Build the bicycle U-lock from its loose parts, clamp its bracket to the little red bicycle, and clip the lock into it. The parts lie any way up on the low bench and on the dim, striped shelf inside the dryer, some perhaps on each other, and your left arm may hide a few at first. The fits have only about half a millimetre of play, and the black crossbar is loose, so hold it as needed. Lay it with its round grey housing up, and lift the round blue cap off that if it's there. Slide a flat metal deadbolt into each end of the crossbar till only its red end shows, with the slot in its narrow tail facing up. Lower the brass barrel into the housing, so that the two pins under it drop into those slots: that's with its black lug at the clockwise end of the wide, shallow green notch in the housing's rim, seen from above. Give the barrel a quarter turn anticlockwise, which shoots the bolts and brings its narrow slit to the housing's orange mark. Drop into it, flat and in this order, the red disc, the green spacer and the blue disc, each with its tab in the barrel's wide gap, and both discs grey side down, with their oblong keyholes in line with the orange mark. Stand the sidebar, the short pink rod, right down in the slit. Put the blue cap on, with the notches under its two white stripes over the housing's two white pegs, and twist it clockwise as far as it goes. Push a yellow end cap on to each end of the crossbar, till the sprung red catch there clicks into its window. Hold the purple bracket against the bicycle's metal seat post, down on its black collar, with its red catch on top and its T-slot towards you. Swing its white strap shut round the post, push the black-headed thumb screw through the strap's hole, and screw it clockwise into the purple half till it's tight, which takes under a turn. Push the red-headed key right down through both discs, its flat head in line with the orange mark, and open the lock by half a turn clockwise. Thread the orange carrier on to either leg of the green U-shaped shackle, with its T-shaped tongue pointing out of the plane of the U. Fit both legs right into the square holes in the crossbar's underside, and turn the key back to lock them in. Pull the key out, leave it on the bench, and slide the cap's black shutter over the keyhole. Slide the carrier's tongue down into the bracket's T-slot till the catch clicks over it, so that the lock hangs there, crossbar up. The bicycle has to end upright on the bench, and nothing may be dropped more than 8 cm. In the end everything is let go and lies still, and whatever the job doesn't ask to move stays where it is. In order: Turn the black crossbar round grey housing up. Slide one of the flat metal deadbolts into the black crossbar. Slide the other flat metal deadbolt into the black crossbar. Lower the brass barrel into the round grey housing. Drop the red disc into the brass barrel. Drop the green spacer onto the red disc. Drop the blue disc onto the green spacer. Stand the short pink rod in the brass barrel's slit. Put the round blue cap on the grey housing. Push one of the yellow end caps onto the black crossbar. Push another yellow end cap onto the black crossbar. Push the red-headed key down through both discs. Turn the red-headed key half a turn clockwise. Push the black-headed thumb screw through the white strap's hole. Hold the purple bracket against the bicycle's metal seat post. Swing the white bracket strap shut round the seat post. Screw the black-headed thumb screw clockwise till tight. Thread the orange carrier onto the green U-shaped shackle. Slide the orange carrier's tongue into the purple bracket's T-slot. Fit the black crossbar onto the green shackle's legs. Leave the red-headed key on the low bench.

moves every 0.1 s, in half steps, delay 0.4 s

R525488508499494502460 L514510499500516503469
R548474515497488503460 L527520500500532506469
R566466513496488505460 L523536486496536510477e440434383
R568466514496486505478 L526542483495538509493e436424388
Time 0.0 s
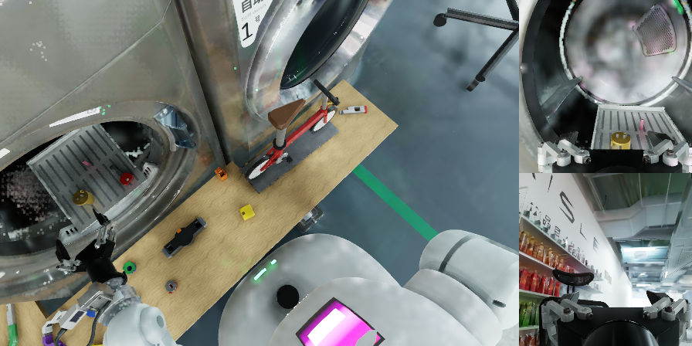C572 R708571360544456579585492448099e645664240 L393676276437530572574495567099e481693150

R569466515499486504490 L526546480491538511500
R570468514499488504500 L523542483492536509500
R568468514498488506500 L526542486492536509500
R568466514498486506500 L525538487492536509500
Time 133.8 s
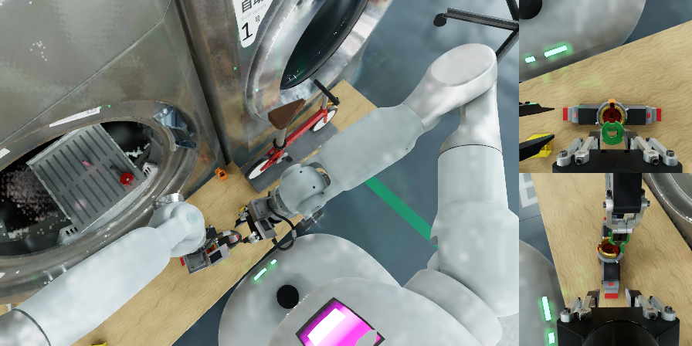C572 R484718275453585478462502592041e595623332 L462713266497600499408497462032e425573217

R498498496
R498498496
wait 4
L502512494
L504520490
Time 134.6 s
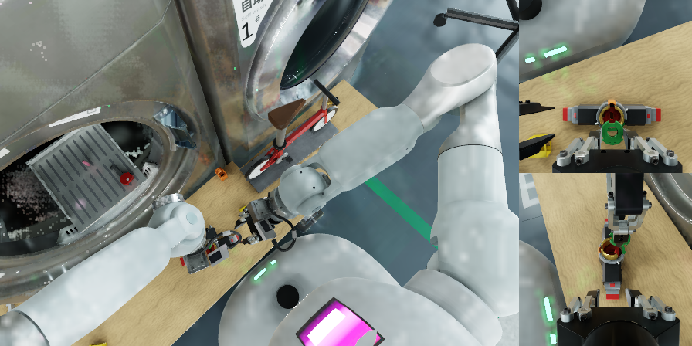C572 R484718274453585478461502592041e595623332 L462713266497600499408497462032e424573217

L506524484497500500490
L506522487
L505520491e484530497
L504514493e481528491
L507514492
L504516495
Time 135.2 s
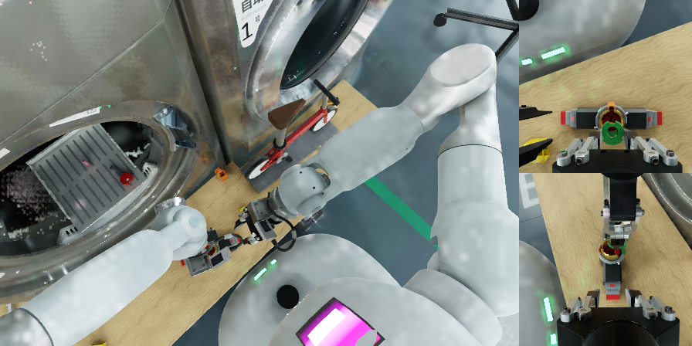C572 R484718274452585478461502592041e595623332 L462716265497600499408497462032e424574218

L503512497
L501510498
L500512500e490518496
L498510499e491516495
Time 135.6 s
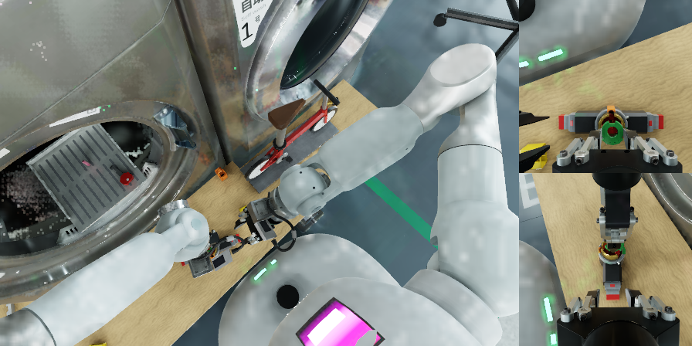C572 R484718274452585478461502592041e595623332 L463718264497600499407496462032e422578217

L501506498
hold
hold
hold
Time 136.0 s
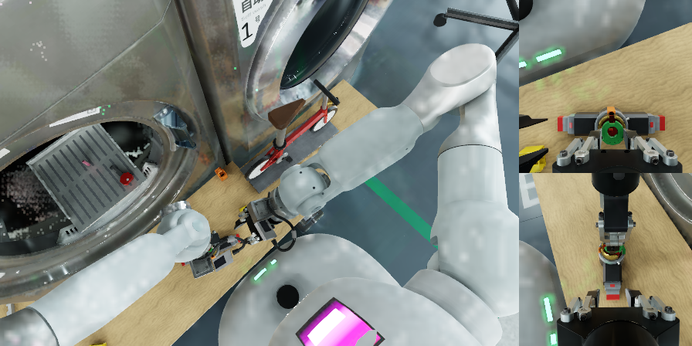C572 R484718274453585478461502592041e595623332 L463720263497600498407496463032e421580217

L499502502500500500514
L499502502500500500509
L500500500500502500506
hold
hold
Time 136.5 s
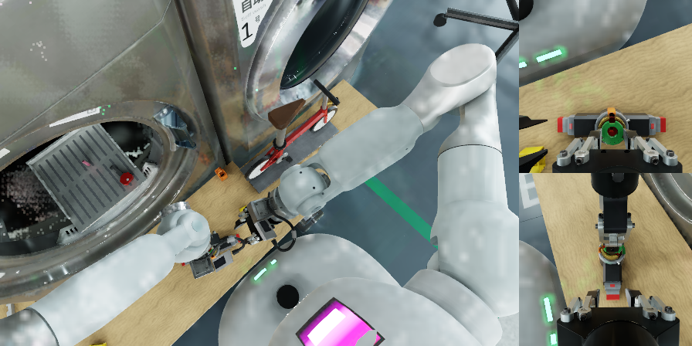C572 R484718274453585478461502592041e595623332 L463720263497600498407496462033e420581217

hold
R484510494499500502510 L500474500
R465522488499500502510 L500448500
R454528486500500500507e428504512 L473450500506494502508
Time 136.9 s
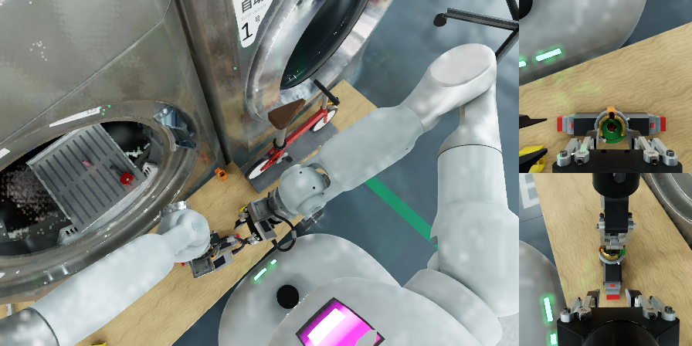C572 R484718274453585478461502592041e595623332 L463720264497600498407496463040e420581217

R451526486e421496511 L449464498507490504508
R475518492 L435484489506488502505
R493508499 L433494489506488502500
R498500506e479466506 L432498483505486504500
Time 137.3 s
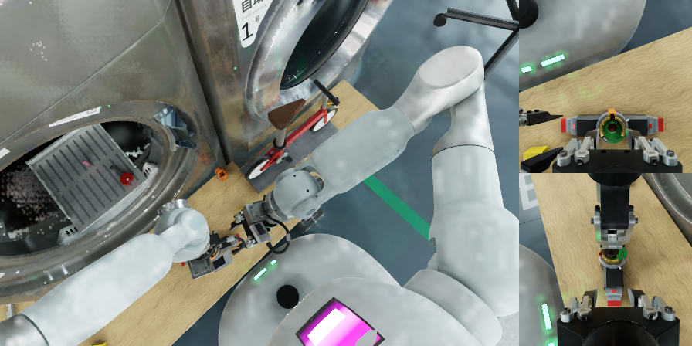C572 R479721272452585477462503592049e590625333 L463715263497600498407497463041e420578214

R498500506e473456506 L434498484506486502500e476512436
R503506503 L434498487506488502500e476516434
R504508501 L432500483506486502500
R496498505e475460502 L432502483506486502500
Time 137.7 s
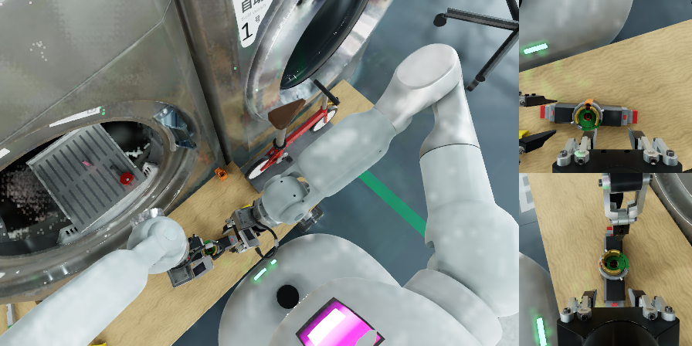C572 R475723270452585477461503592050e581625334 L451712260495600501410496456047e417576204

R499498504e468446504 L432500483506486502500
R504506501 L431500485506486502500
R504504501 L432500486506486502500
Re473460500 L432498486506486502500
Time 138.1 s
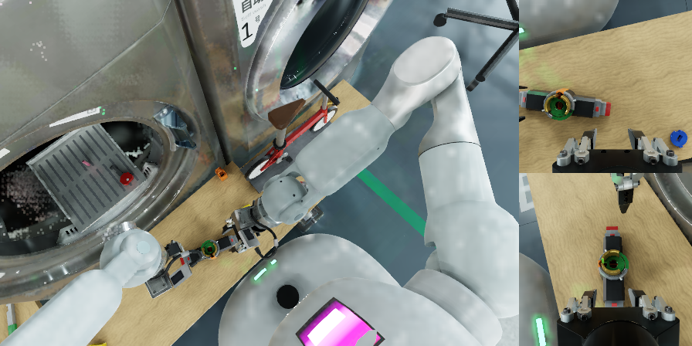C572 R475724270452585477461503592050e578621334 L440712258493600504413496450047e414577194

Re469452499 L431498485506486502500
R503502500 L430498486505486504500
L431500485505486504500
L458500493504492501500e496514468
